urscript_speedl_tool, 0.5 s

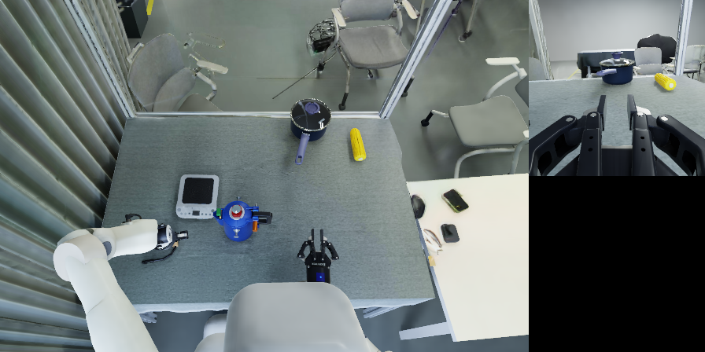R 191 1079 370, 4 -7 100, 100 4 -4, 27. L -302 1148 373, -2 95 30, -99 3 -16, 37. Camera 1211, 1 88 48, 100 -1 0

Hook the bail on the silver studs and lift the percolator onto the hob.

speedl(in_tool([0.000, 0.000, 0.000, 0.00, 0.00, 0.00]), a=5) # right
rq_move(179) # right
speedl(in_tool([0.000, 0.004, 0.023, -0.03, 0.00, 0.01]), a=5) # left
rq_move(146) # left
